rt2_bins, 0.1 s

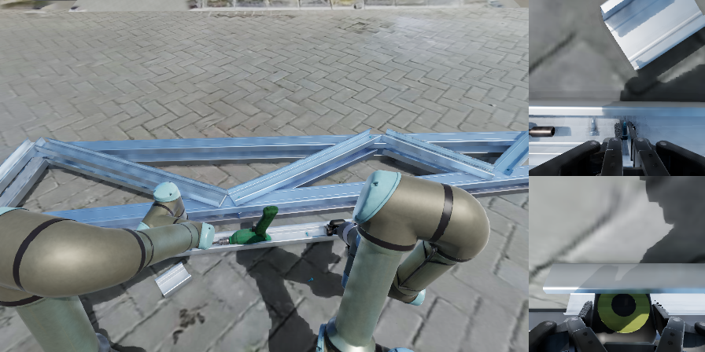R 533 -288 45, 71 6 -70, -8 100 0, 71. L 480 310 25, 1 0 -100, -9 100 0, 9. Camera -112 15 985, 71 -1 -71, -3 -100 -1

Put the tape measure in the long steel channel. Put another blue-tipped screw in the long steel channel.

0 127 128 130 128 129 128 1 128 128 130 128 128 127 190
